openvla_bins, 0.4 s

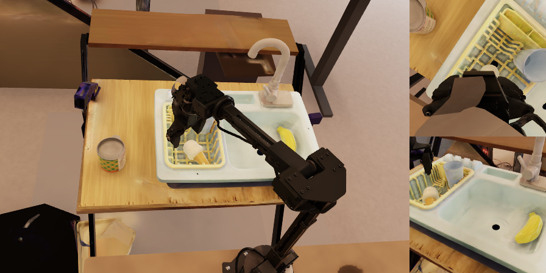R -42 -5 810, -16 54 82, 74 -49 47, 52. Camera 752, 14 -59 -80

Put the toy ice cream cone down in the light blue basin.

141 132 140 125 123 118 255
